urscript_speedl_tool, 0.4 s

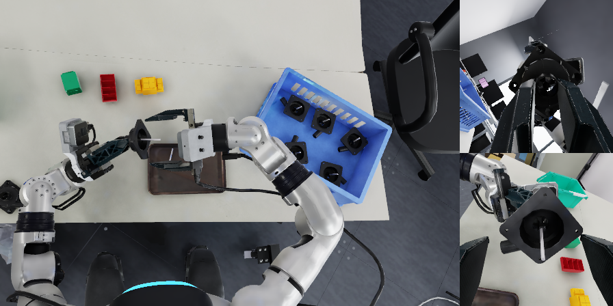R -11 656 158, -95 32 -3, -15 -35 93, 74. L -61 674 160, 75 -55 36, -36 -81 -47, 17. Camera 860, 18 96 21, 98 -18 0

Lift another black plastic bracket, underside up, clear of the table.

speedl(in_tool([-0.005, 0.001, 0.003, -0.33, 0.39, 1.33]), a=5) # right
rq_move(25) # right
speedl(in_tool([0.000, 0.000, 0.000, 0.00, 0.00, 0.00]), a=5) # left
rq_move(255) # left
